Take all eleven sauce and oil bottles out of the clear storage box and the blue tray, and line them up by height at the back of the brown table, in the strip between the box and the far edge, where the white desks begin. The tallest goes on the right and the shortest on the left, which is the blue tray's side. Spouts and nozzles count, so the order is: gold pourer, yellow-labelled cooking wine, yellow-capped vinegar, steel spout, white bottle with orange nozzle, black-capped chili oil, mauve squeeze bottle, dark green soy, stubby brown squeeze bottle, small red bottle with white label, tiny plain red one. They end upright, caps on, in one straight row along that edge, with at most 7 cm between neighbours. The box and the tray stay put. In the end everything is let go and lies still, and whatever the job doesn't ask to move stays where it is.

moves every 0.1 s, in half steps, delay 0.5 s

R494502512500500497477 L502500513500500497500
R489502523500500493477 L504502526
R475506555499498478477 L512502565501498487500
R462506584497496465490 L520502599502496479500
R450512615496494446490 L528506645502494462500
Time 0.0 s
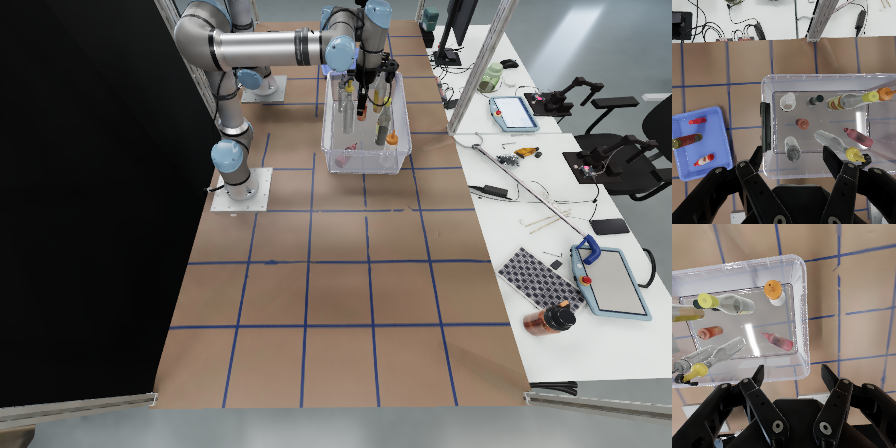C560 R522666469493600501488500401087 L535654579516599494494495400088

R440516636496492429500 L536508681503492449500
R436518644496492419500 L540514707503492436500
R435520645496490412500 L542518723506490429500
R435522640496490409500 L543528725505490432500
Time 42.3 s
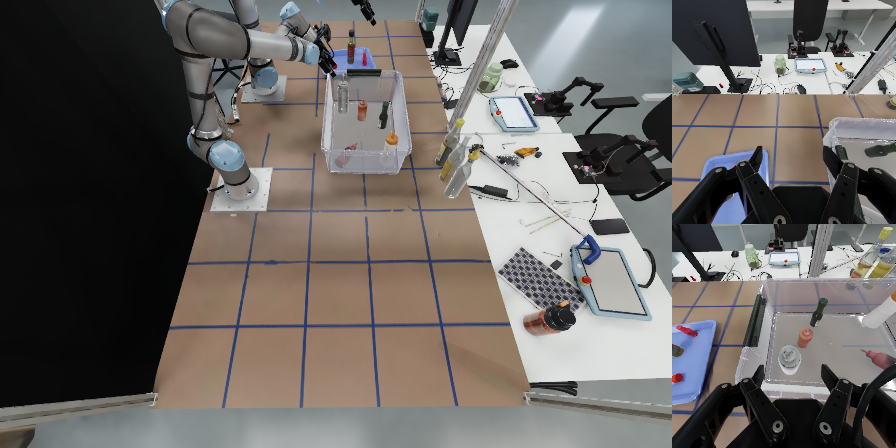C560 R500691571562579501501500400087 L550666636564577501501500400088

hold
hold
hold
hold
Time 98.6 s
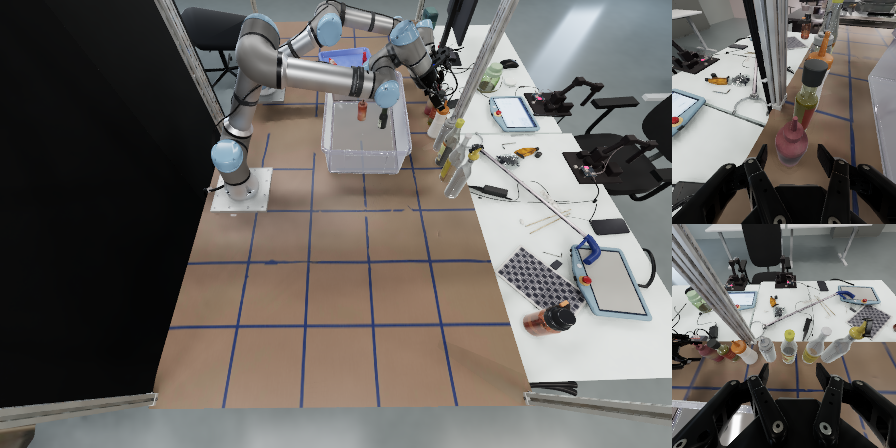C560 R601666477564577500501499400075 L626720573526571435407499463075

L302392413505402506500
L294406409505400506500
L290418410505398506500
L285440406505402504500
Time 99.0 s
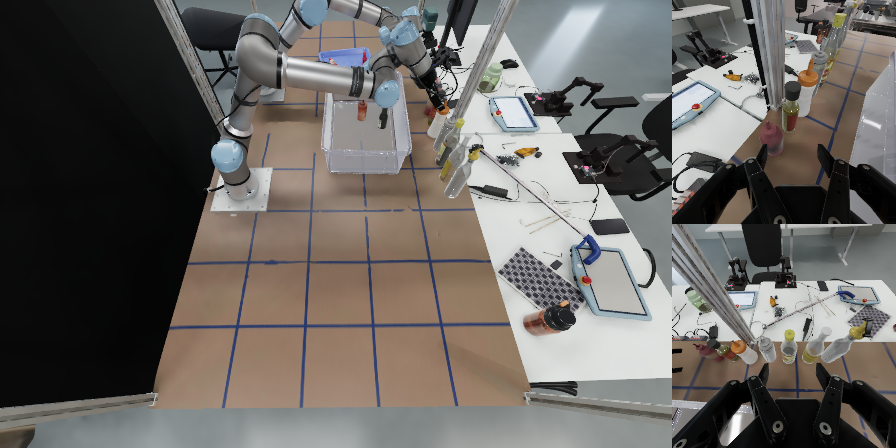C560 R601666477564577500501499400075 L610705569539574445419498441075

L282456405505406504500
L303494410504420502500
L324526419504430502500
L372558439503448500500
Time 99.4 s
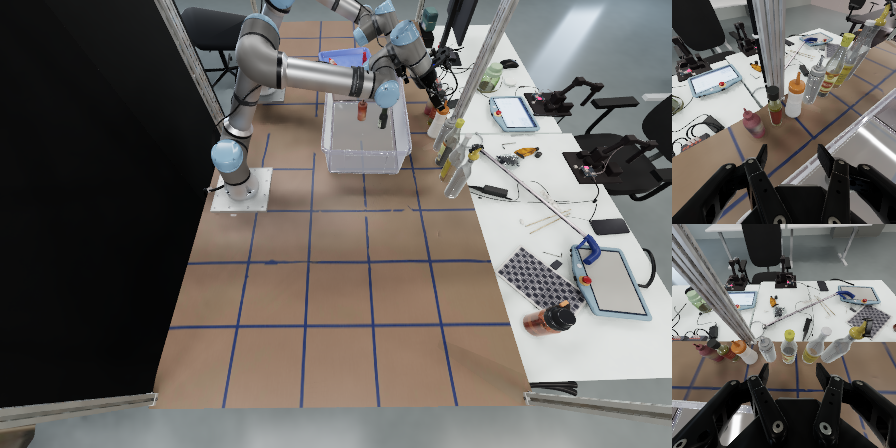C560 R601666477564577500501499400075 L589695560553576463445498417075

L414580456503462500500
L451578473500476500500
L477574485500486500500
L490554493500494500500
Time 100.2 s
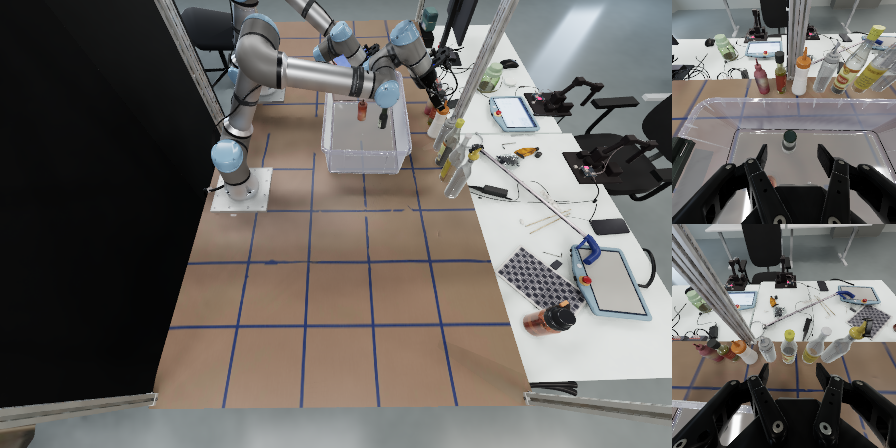C560 R601666477564577500501499400075 L552699542561579499499500400075

hold
hold
hold
hold
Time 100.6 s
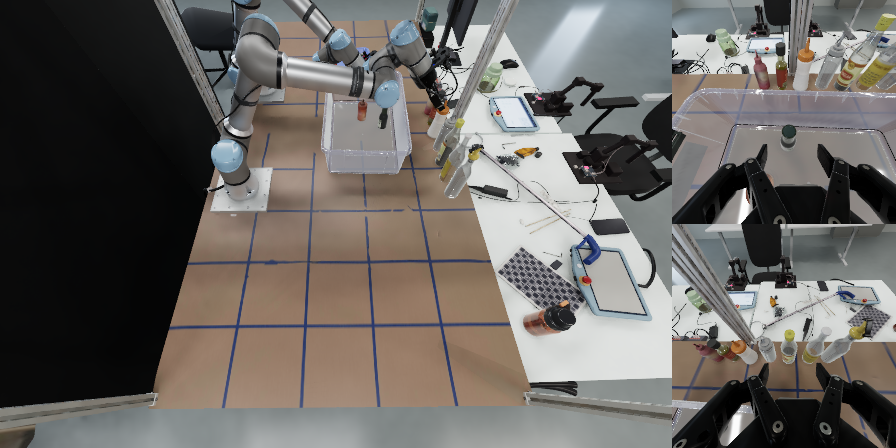C560 R601666477564577500501499400075 L552702541561579500500500400075

hold
L507506500
L513514501
L530536503
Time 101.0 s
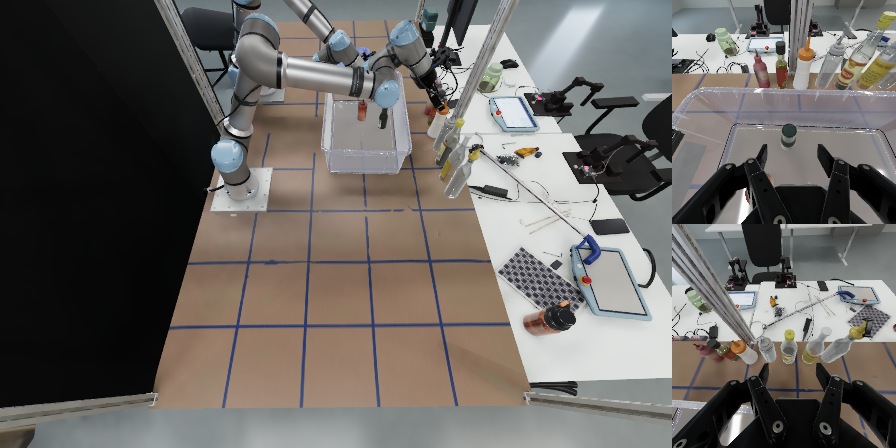C560 R601666477564577500501499400075 L551703541561579500500500400075

L547556503
L557570504
L564578503
L561572503
L556566502
L543550501
L533538501
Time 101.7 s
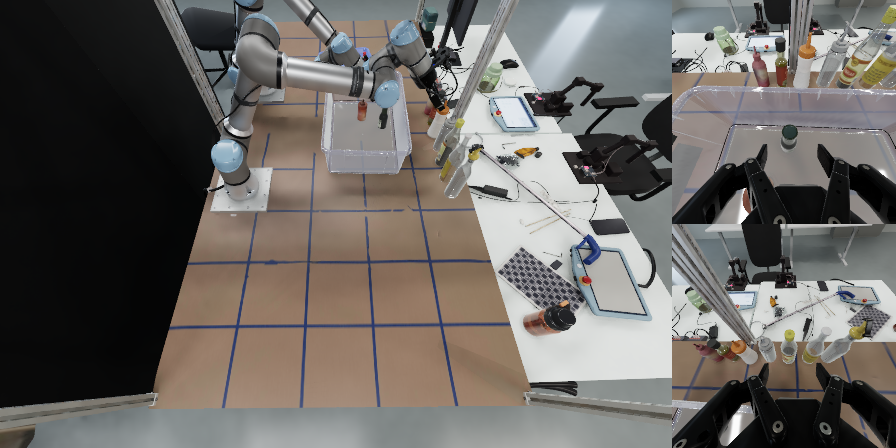C560 R601666477564577500501499400075 L555708542561579500500500400075

L523524501
L514514500
L508506501
L506502501
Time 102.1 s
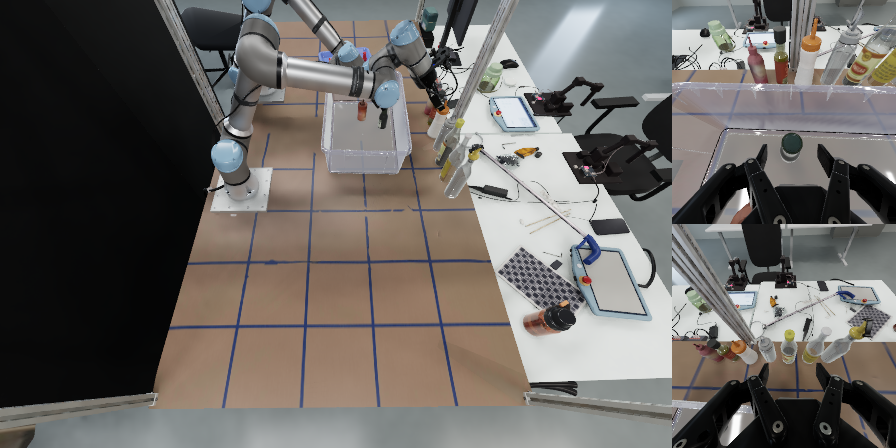C560 R601666477564577500501499400075 L561716542561579500500500400075

hold
hold
hold
hold
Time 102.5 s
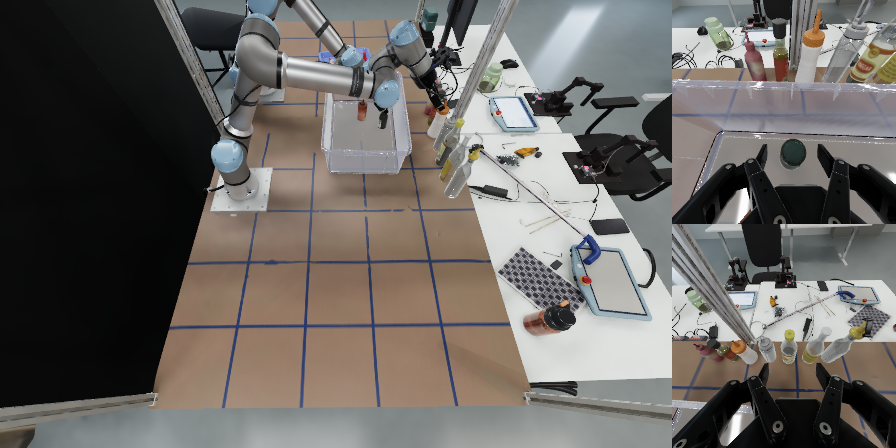C560 R601666477564577500501499400075 L564720542561579500500500400075

hold
hold
L499500498500500500460
L499500498500500500460
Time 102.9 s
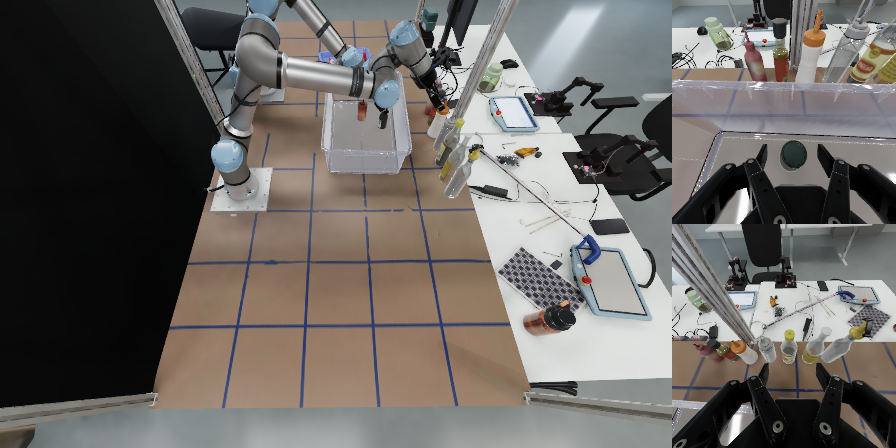C560 R601666477564577500501499400075 L564720542561579500500500400075

L499500498500500500460
L497498500
L497498500500500500460
L497498500500500500460
L497498500500500500463
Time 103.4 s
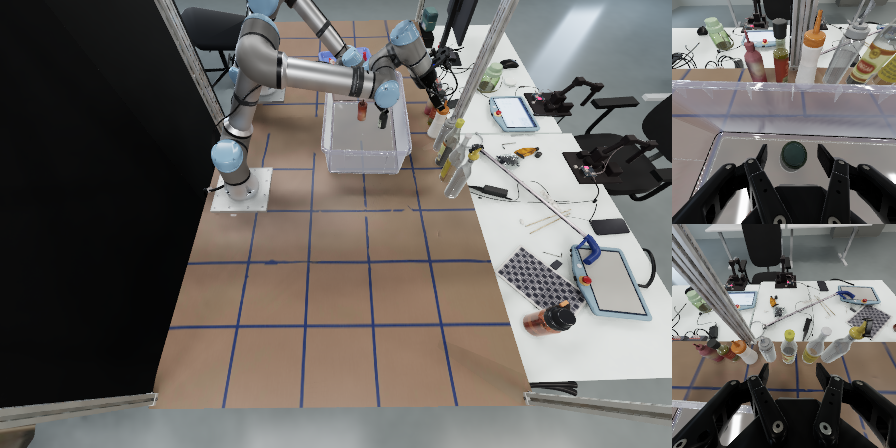C560 R601666477564577500501499400075 L564720542561579500500500400075

L497498500500500500465
L500498500500500500468
L500498500500500500470
L500498500500498500470
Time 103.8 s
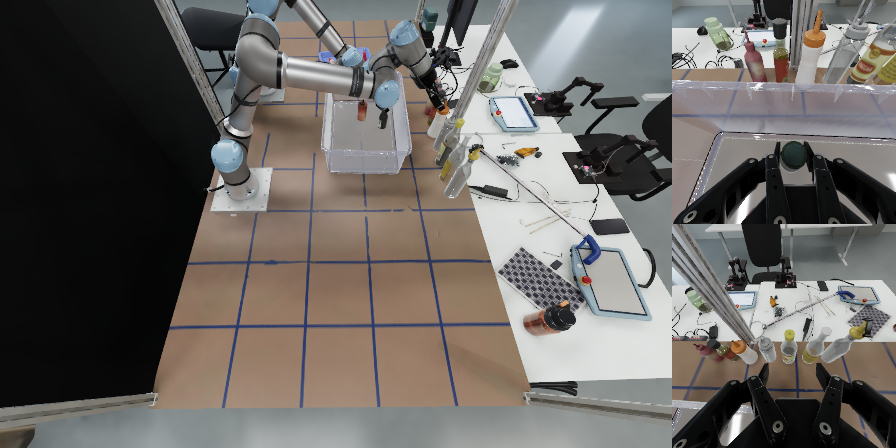C560 R601666477564577500501499400075 L564720542561579500500500400035

L500500500500500500470
L503486500
L503474500
L503436500
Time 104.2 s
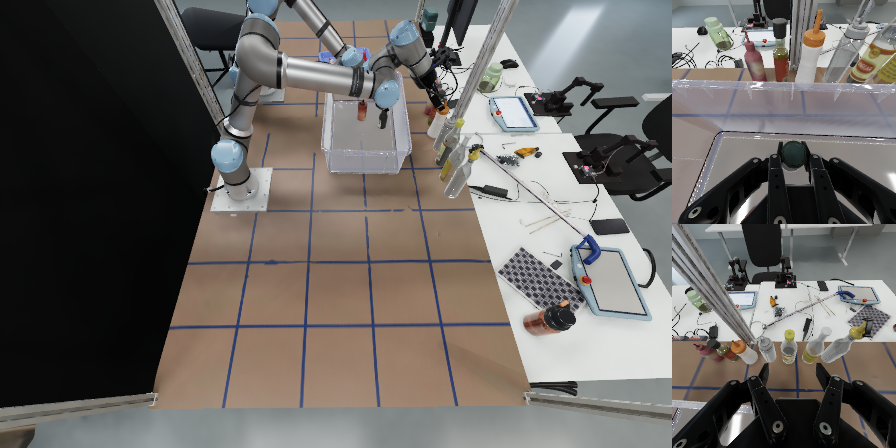C560 R601666477564577500501499400075 L564720542561579500500500400031

L504402502
L508358504
L511322509
L522296516
L529280523
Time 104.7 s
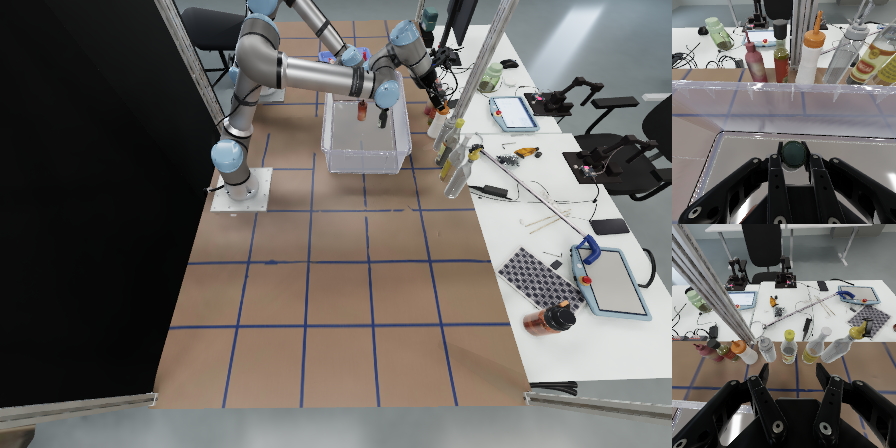C560 R601666477564577500501499400075 L564718542561579500500500400031

L548284539
L566292554
L596344579
L620392599
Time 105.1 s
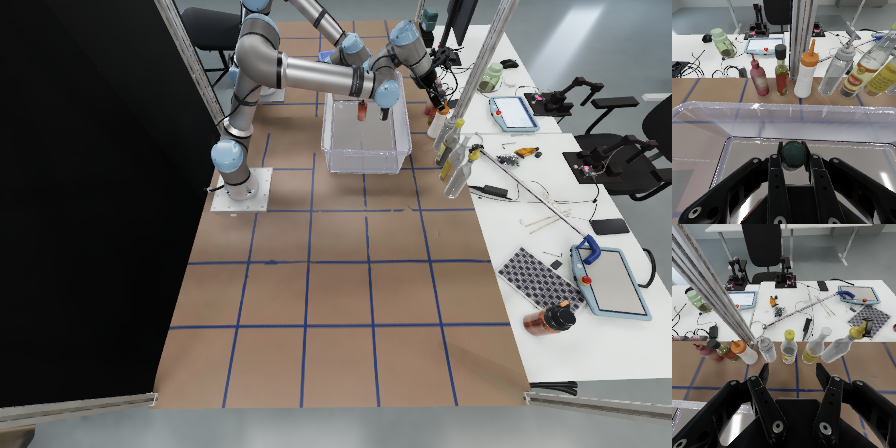C560 R601666477564577500501499400075 L565703542561579500500500400031

L643454617
L661504628
L668546635
L672572637
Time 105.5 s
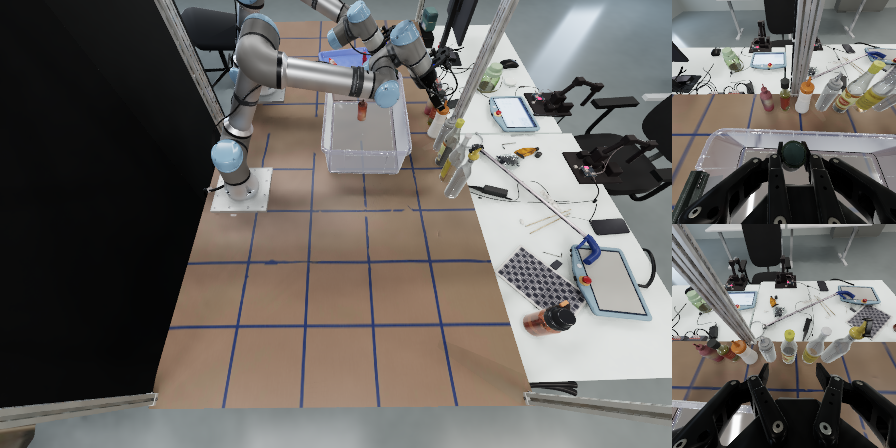C560 R601666477564577500501499400075 L570678546561579500500500400031

L668596635
L666612632
L659632622
L652650612
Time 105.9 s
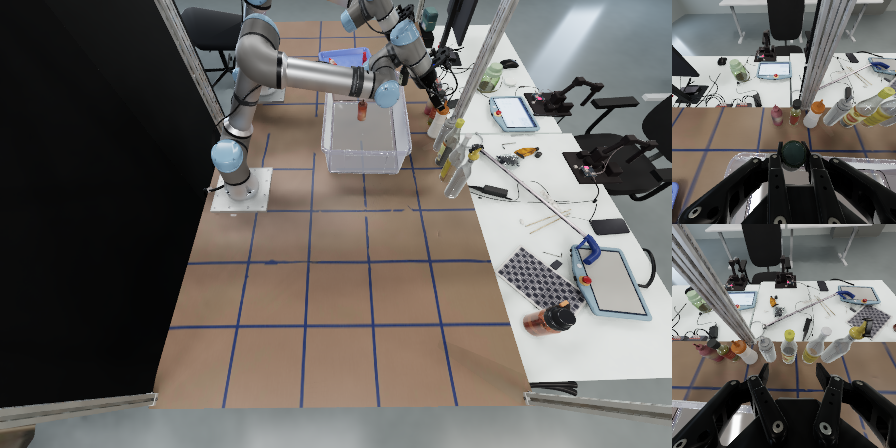C560 R601666477564577500501499400075 L586669558561579500500500400031

L636664594
L622676577
L597668556
L577656538
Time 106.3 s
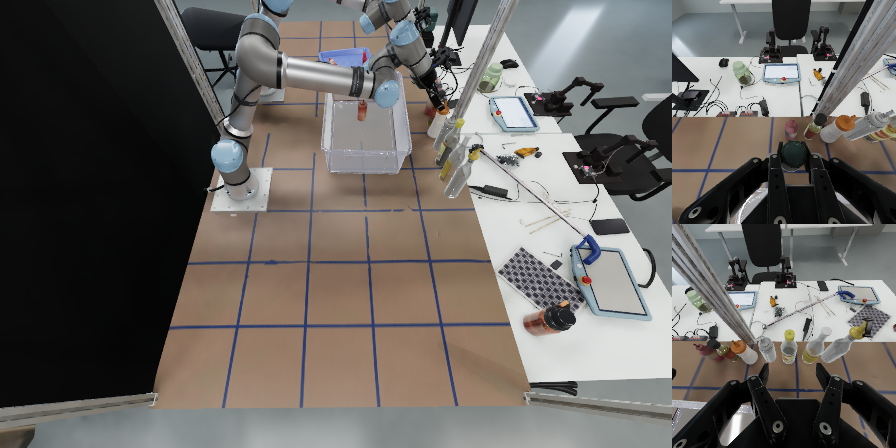C560 R601666477564577500501499400075 L608681576561579500500500400031

L555626525
L539598516
L524566510
L515542507
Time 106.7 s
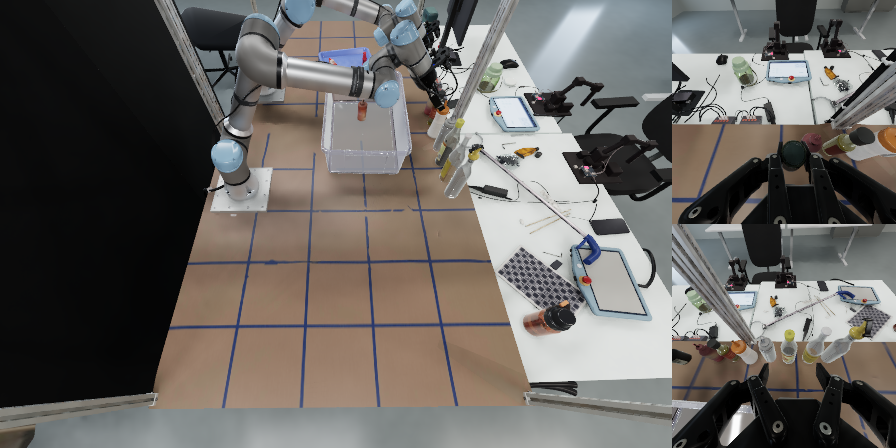C560 R601666477564577500501499400075 L623697585561579500500500400031

L508524504
L505514504
L502508503
L501504502
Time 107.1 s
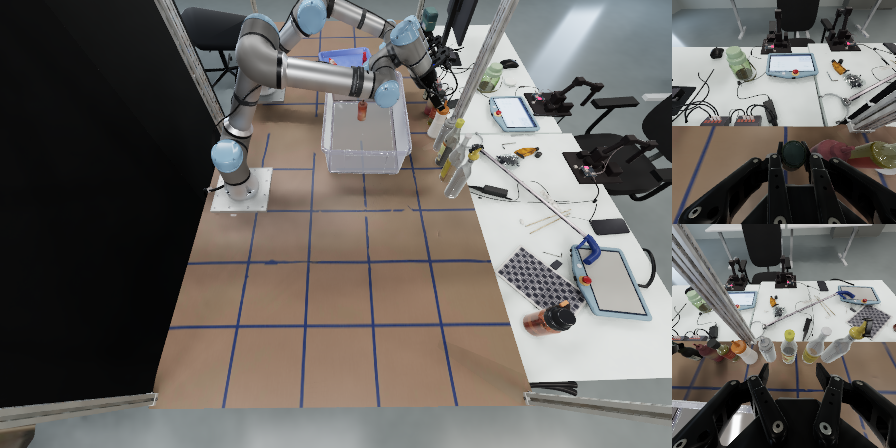C560 R601666477564577500501499400075 L630713589561579500500500400031

hold
hold
L498496501
L498496501
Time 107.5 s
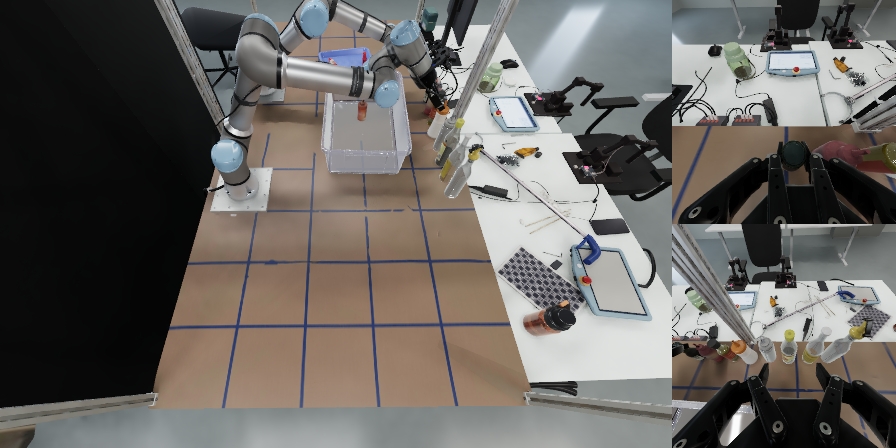C560 R601666477564577500501499400075 L631716589561579500500500400031

L498496501
L499496498
L499496498
L499496498
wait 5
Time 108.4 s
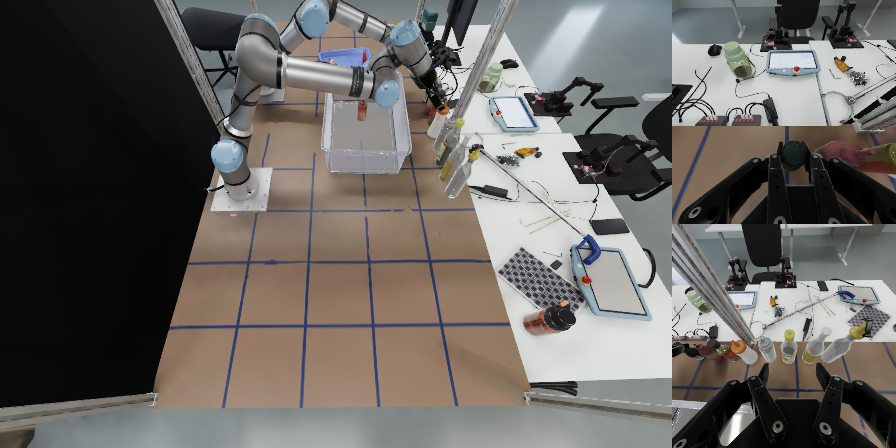C560 R601666477564577500501499400075 L631717590561579500500500400031

L500508500
L500514500
L500520500
L500526500
L500528500
L500526500
L500520500
L500516500
L500512500
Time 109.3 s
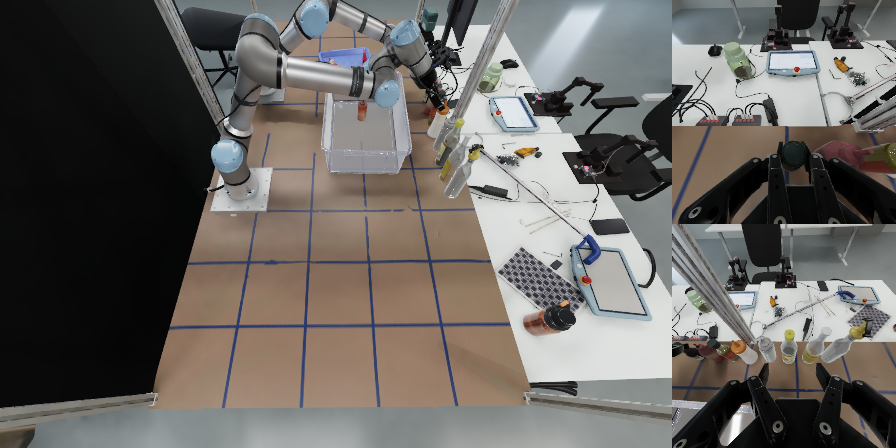C560 R601666477564577500501499400075 L631717590562579500500500400031

L500510500
L500508500
L500506500
hold
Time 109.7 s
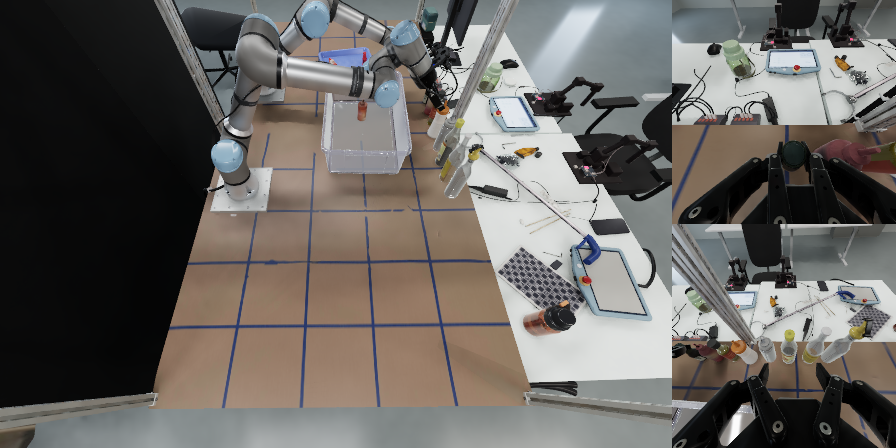C560 R601666477564577500501499400075 L631719590562579500500500400031

hold
hold
hold
L500498500500500500521
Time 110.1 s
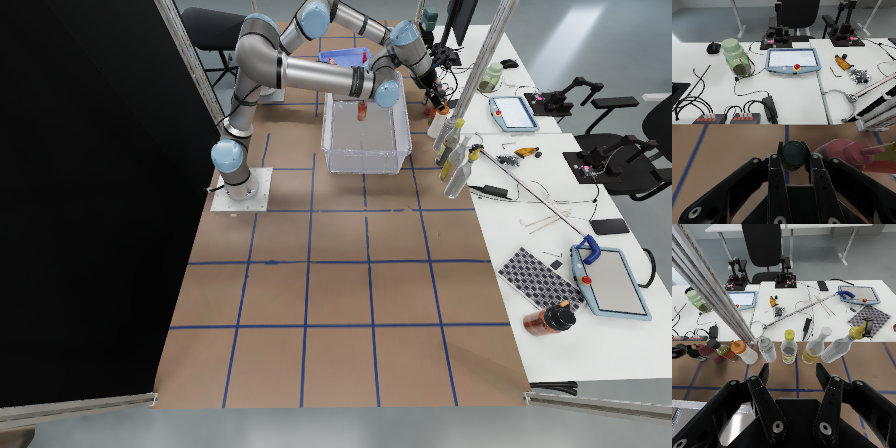C560 R601666477564577500501499400075 L631720590561579500500500400031

L500496500500500500521
L500496500500500500521
L500496500500500500521
L500498500500500500521
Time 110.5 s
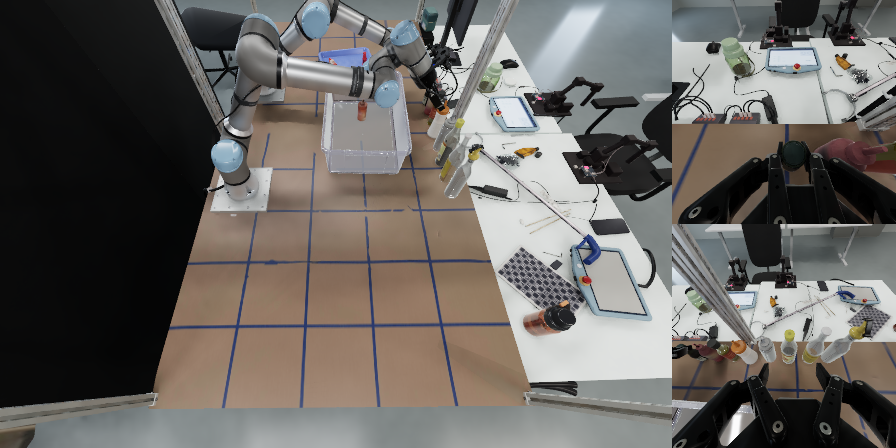C560 R601666477564577500501499400075 L631721590561579500500500400031

L500496500500500500507
hold
hold
L500496500
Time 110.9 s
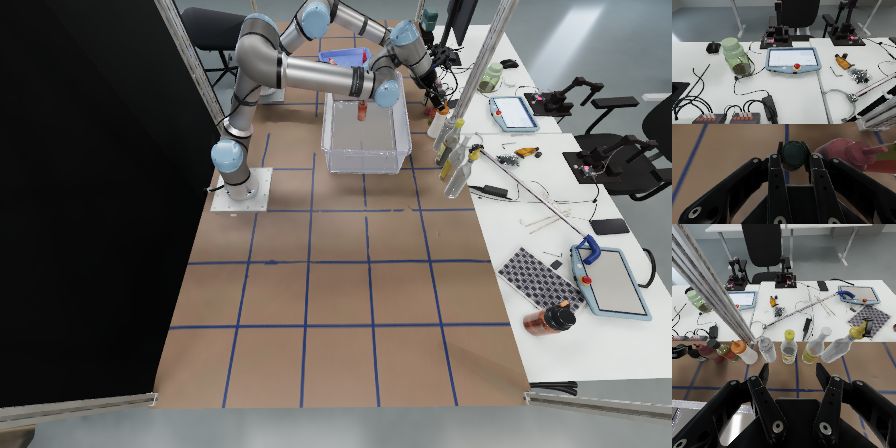C560 R601666477564577500501499400075 L631721590561579500500500400045

hold
hold
hold
hold
hold
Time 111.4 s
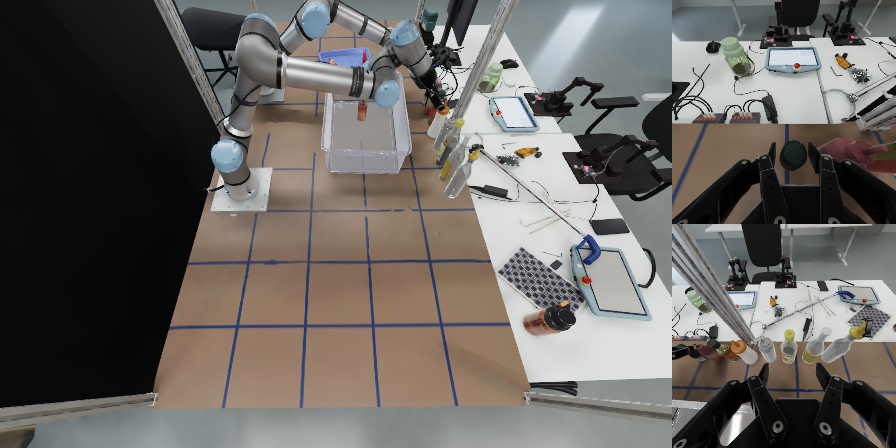C560 R601666477564577500501499400075 L631721590561579500500500400052

L490490500500500500533
L483478500500500500533
L458448500500500500533
L436420499501500502533
L393410485500500503526
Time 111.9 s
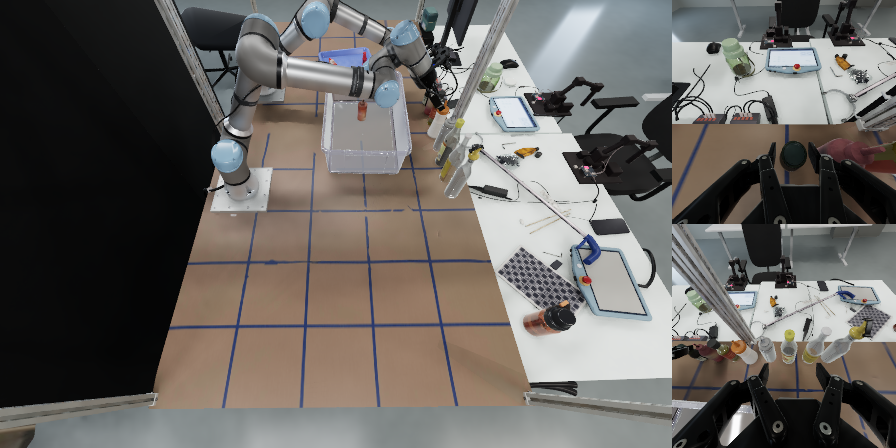C560 R601666477564577500501499400075 L631720590561579500500500400052

L356408471501500504510
L319420453500498507500
L295428440500498510500
L276440432500500510500
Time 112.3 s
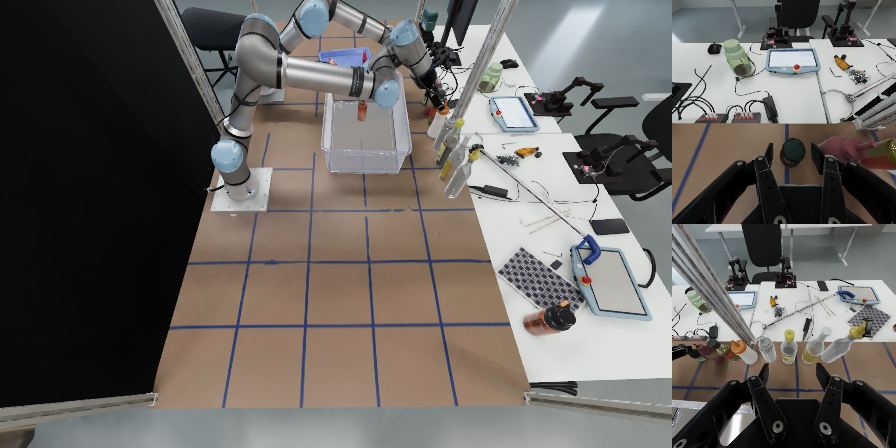C560 R601666477564577500501499400075 L629717590561579500500500400067

L268448428499500513500
L263456424499500513500
L262464422500500514500
L259472422500500514500
